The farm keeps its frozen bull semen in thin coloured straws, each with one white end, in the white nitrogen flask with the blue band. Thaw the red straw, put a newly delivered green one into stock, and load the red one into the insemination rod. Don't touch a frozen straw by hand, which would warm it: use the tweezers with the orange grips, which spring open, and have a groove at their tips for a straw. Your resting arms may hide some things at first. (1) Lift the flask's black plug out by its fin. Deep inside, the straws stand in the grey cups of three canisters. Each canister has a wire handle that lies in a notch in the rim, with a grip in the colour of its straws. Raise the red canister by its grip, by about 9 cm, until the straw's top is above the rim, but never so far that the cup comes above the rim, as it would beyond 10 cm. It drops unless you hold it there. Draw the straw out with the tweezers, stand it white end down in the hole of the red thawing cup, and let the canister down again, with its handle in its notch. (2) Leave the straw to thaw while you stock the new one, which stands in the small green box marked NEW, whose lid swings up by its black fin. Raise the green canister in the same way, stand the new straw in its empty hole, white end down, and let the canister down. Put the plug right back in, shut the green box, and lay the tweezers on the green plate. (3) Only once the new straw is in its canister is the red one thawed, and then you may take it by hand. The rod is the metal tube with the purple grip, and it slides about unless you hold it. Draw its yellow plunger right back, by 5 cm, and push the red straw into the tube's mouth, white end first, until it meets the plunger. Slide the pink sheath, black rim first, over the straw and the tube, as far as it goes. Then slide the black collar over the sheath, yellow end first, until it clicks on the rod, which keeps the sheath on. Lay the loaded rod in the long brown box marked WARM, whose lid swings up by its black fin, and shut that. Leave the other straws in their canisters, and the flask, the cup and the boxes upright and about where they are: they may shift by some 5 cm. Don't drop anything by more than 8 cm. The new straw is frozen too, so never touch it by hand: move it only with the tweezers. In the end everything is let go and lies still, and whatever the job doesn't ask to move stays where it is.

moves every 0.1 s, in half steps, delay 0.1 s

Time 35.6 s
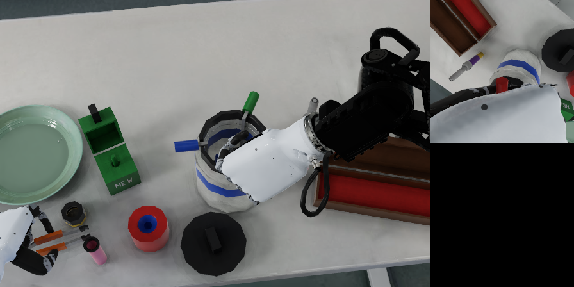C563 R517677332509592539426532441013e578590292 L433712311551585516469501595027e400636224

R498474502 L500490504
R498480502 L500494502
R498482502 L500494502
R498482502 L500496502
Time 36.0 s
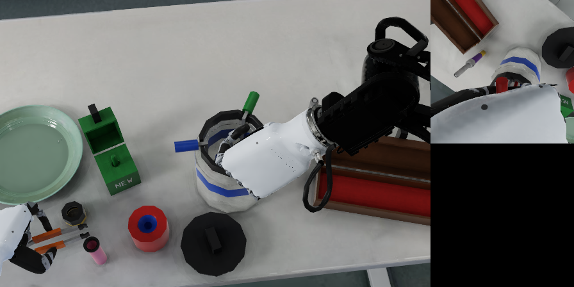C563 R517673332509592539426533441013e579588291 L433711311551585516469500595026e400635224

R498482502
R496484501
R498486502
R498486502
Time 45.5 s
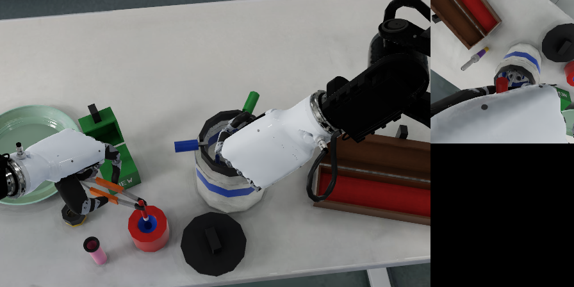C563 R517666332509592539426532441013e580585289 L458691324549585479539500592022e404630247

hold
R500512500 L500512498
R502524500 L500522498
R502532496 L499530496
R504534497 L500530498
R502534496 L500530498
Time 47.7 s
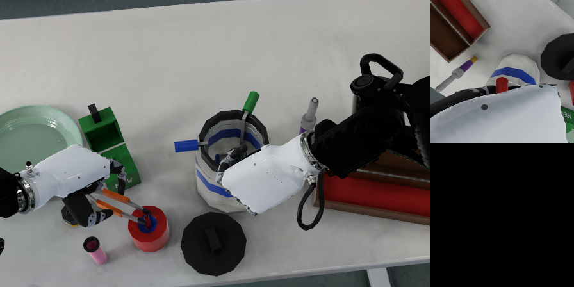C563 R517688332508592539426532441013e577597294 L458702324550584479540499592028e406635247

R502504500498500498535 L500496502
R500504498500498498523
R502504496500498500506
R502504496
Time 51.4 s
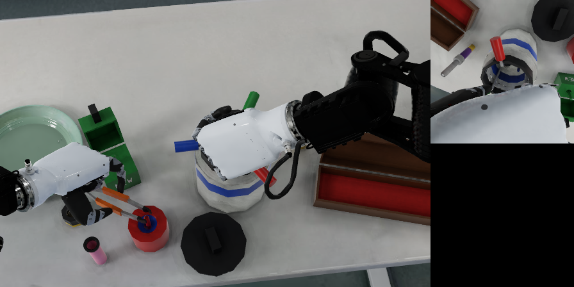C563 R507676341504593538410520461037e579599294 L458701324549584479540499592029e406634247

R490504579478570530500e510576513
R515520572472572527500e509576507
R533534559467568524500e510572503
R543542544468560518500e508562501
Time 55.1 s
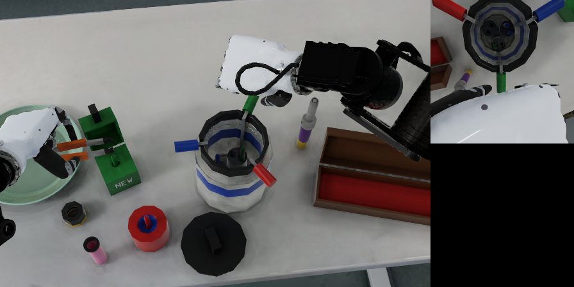C563 R512682362494600507407492537037e582621296 L442694343551585514478497598029e410645244

R500526500 L500522498
R500524498 L500520500502500500500
R500522498 L500520500
R500518500 L500524498
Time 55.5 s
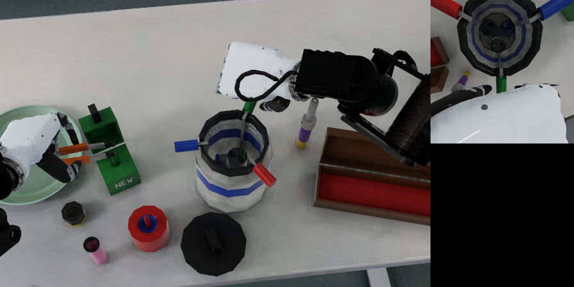C563 R512687363494600507407492537037e581624296 L442698343551585515478496598029e411646244

R500516500 L500524498
R500510498 L500524500500500502500
R500504498 L500526500
L502522500
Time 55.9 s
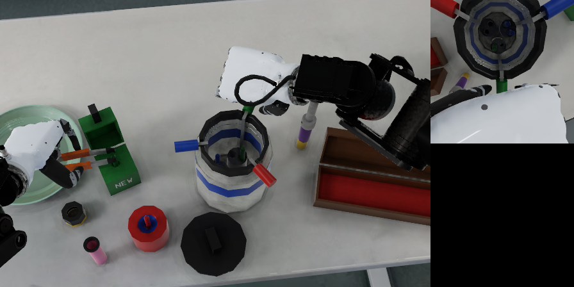C563 R512689363494600507407492537037e580625296 L442703342550585515478496598029e412647244

L502518500
R500500498500500500460 L500510500502500500478
R500500498500500500460 L500504500502500500478
R502500500500500500487 L500502500500500500490
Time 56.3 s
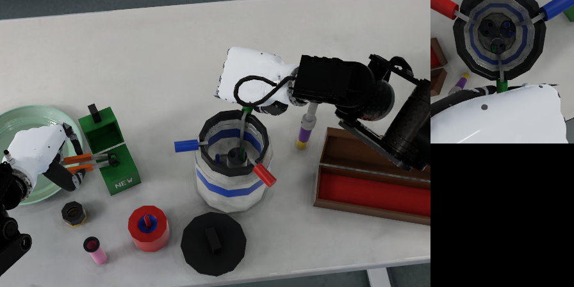C563 R512689362494600507407492537015e580625296 L442705342550585515478495597024e413649244

R502500502500500500491 L500500500500500500493
R502500502500500500491 L500500500500500500493
R500500500500500500491 L500500500500500500493
R498488498 L500488500
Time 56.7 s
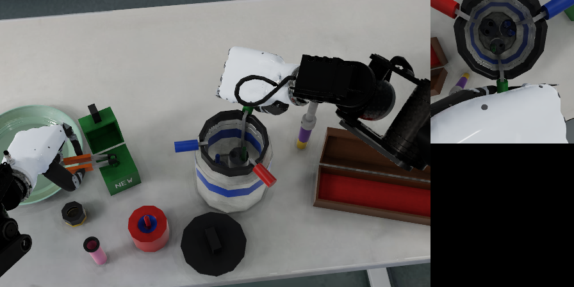C563 R512689363494600507407492537014e580625296 L442705342550585515478495597023e412649244

R498478498 L500478500
R500468502 L500470500
R500466504 L500466502
R500466502 L498466502
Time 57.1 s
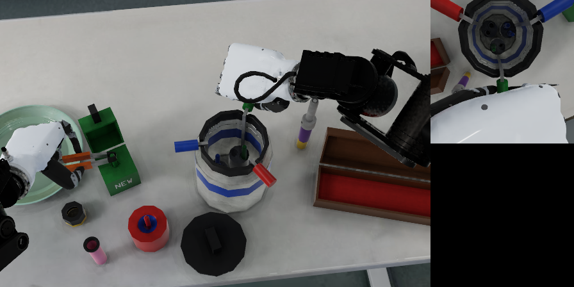C563 R512686362494600507407492537014e581623296 L442702342550585515478496597023e411647244

R500466502 L498466502
R500466502 L498468502
R500468502 L500468502
R498468502 L500466502
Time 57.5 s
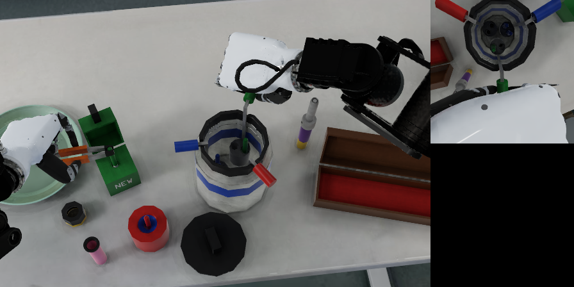C563 R512680362494600507407492537014e582620296 L442696342550585515478496598023e410645244

R498466502 L498466502
R500470502 L498478502
R500476502 L498490502
R500482500 L500496502
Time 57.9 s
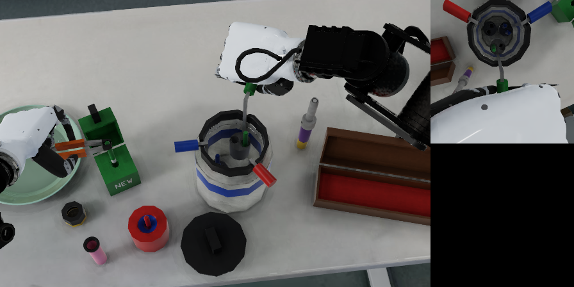C563 R512674362494600507407492537014e583617296 L442692342550585515478495597023e409644244

R498484500 L500496502
R500484502
R500484502
R500486502
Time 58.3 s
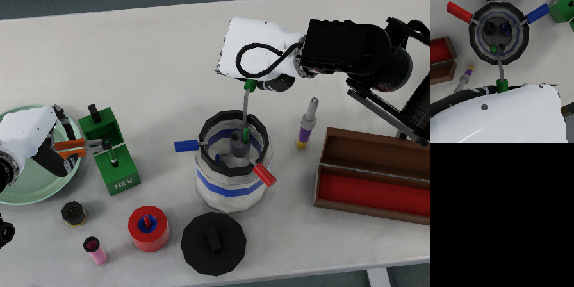C563 R512672362494600507407492537014e583616296 L442691342550585515478495597023e409644244

R500488502
R498488500
R498486500
R498490500
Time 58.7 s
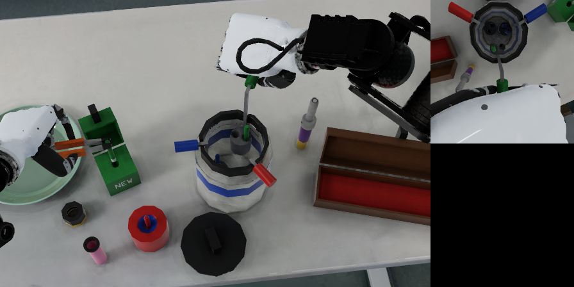C563 R512670362494600507407492537014e583615296 L442691342550585515478495597023e409644244

R500490500
R500490500
R498488502
R498488502e498484500
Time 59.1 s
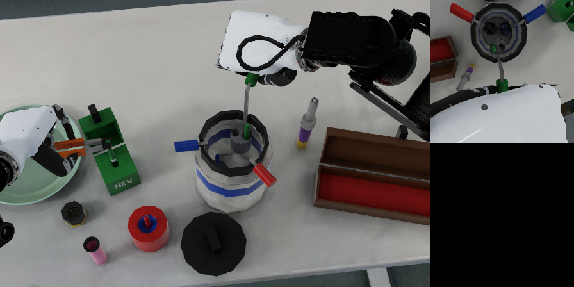C563 R512669362494600507407492537014e584614296 L442691342550585515478495597023e409644244

R498488500e498482500
R500484502
R500486502
R500494502
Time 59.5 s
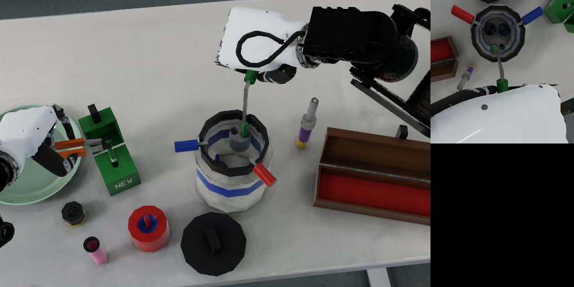C563 R512667362494600507407492537014e583612296 L442691342550585515478495597023e409644244

hold
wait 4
L521486509498502498490e506500513
L571450529499512496490e523498545
L633404547501526494490e544492582
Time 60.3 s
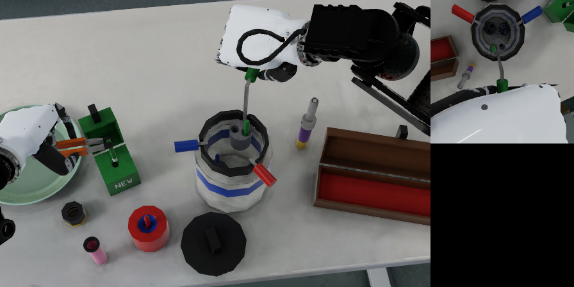C563 R512666362494600507407492537014e583611296 L445690343550585513479497598023e410643246

L668372545502536496490e562482602
L661372530504538500490e564474597
L615406514504528502490e548476566
L554456507502512500490e524486531
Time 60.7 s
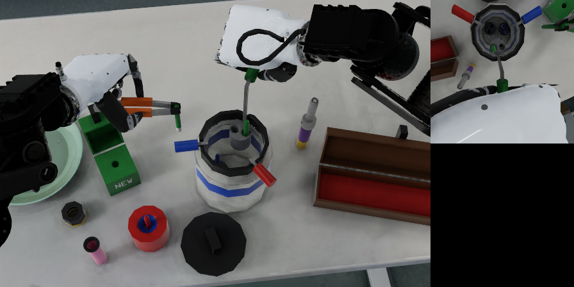C563 R512666362494600507407492537014e583611296 L473668349552585502501497600023e419641262

L514488504
hold
hold
hold
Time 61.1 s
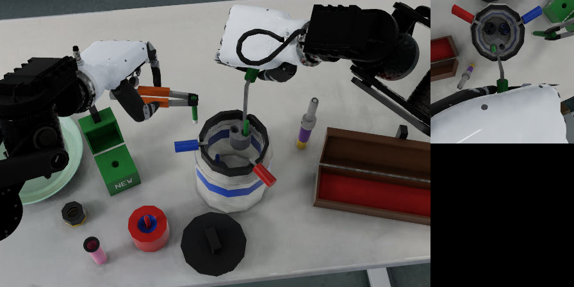C563 R512666362494600507407492537014e583611296 L477665350553585501504497600023e423639266

L531510508500504500490e519502512
L588524521500516500490e554504537
L608524520500520498490e565502542
L571508509500512498490e541500525
L522498503
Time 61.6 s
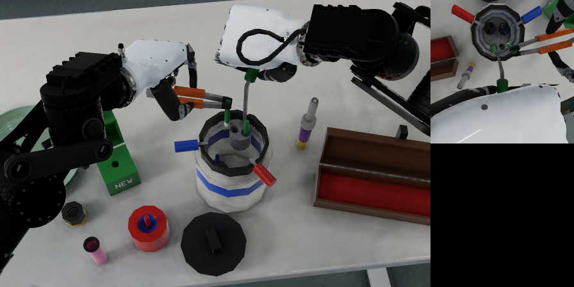C563 R512666362494600507407492537014e583611296 L490669353552585495513497599023e430639270

hold
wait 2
L500506502498500498490
L500510502
L498510500
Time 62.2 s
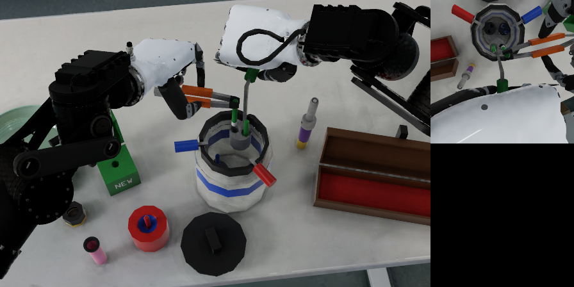C563 R512666362494600507407492537014e583611296 L492669353553585495514497599022e431639271

L500510498
L500512500
L500510500
L500508500
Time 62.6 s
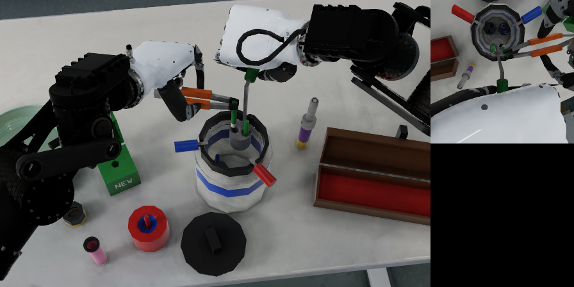C563 R512666362494600507407492537014e583611296 L491671353553585495514497599022e431640271

L502510498
L502510498
L502512498
L500510500
